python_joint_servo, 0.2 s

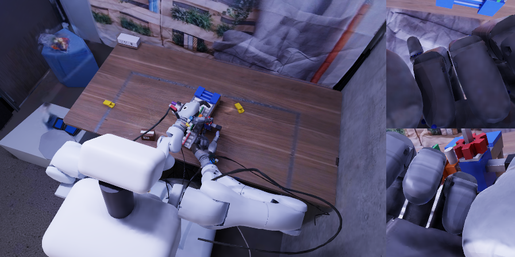R joints -19 -70 -95 -135 -172 28 34, 462 -99 119, 96 2 29, -13 -87 48, 65, tips -59 -126 242, -54 -204 242, -19 -136 143, 4 -133 146, 21 -137 140. L joints 58 7 50 -120 71 51 -7, 517 -70 186, 42 -43 -80, 84 52 16, 54, tips -87 134 218, -87 199 218, -35 142 113, -14 142 110, 7 145 107. Camera -170 -242 1221, 48 18 -86, 34 -94 0
right.servo_j([-0.335, -1.227, -1.654, -2.355, -2.999, 0.484, 0.586])
right.gripper.move(0.065)
right.move_thumb(-0.059, -0.126, 0.242)
right.move_index(-0.054, -0.204, 0.242)
right.move_middle(-0.019, -0.136, 0.143)
right.move_ring(0.004, -0.133, 0.146)
right.move_little(0.021, -0.137, 0.140)
left.servo_j([1.007, 0.119, 0.874, -2.089, 1.240, 0.883, -0.122])
left.gripper.move(0.054)
left.move_thumb(-0.087, 0.134, 0.218)
left.move_index(-0.087, 0.199, 0.218)
left.move_middle(-0.035, 0.142, 0.113)
left.move_ring(-0.014, 0.142, 0.110)
left.move_little(0.007, 0.145, 0.107)

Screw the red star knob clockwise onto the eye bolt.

right.gripper.move(0.066)
right.move_thumb(-0.059, -0.127, 0.242)
right.move_middle(-0.019, -0.135, 0.144)
left.servo_j([1.047, 0.106, 0.849, -2.058, 1.180, 0.856, -0.051])
left.gripper.move(0.056)
left.move_thumb(-0.087, 0.135, 0.218)
left.move_middle(-0.035, 0.142, 0.114)
